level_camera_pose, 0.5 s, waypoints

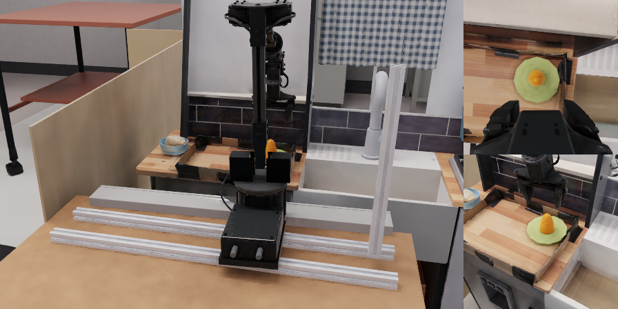R 99 364 1112, 5 97 23, 99 -2 -14, 55. Camera 483, 0 38 92, 100 0 0
R525591528505597523599498486055

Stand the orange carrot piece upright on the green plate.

R525591528505598520599498486056
